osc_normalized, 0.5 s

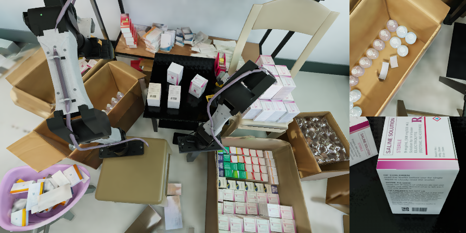R 233 -268 101, 53 67 -52, 77 -64 -4, 94. L 278 222 315, 47 -2 -88, 0 -100 2, 94. Camera -202 -8 790, 41 -8 -91, -9 -99 4

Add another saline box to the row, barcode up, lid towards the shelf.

[0.001, 0.002, 0.001, 0.010, -0.008, -0.004, -0.99, 0.000, 0.000, 0.000, 0.000, 0.000, 0.000, -1.00]
